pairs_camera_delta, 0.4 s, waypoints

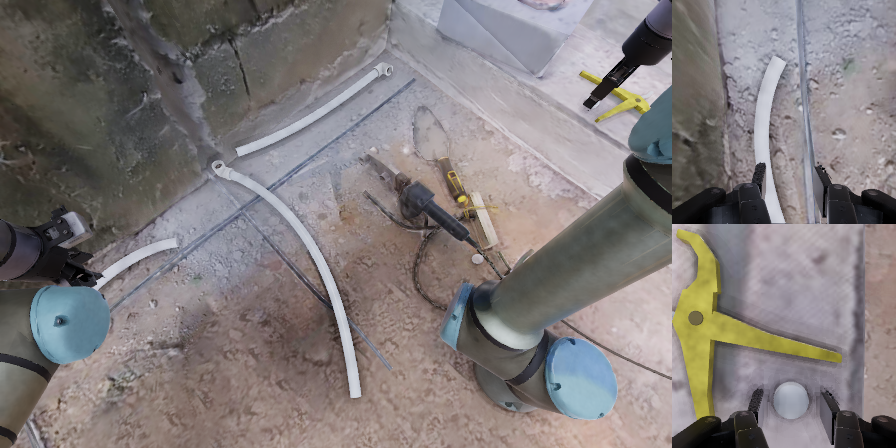R 605 -295 725, 0 39 92, -74 62 -26, 48. L -475 85 598, -12 27 96, 60 79 -14, 41. Camera 752, 0 -39 -92

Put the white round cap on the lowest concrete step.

R: position x=+0 y=-23 z=-52 rotation rx=-0.1 ry=-0.1 rz=+0.0 grip=-1 | L: position x=+0 y=+0 z=+0 rotation rx=+0.0 ry=+0.0 rz=-0.1 grip=-1
